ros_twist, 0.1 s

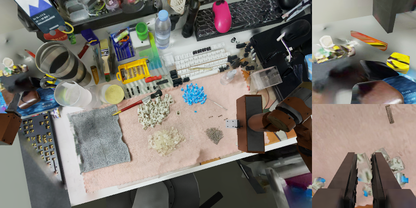R 342 -310 51, 0 -12 -99, 100 -1 0, 7. L 421 465 129, 93 0 -36, -1 -100 -3, 84. Camera 322 -42 694, 14 2 -99, 1 -100 -2

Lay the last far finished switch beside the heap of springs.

right_twist: {linear: {x: -0.196, y: 0.063, z: -0.037}, angular: {x: 0.01, y: 0.01, z: -0.46}}
right_gripper: {position: 0.002}
left_twist: {linear: {x: 0.000, y: 0.000, z: 0.000}, angular: {x: 0.00, y: 0.00, z: 0.00}}
left_gripper: {position: 0.084}
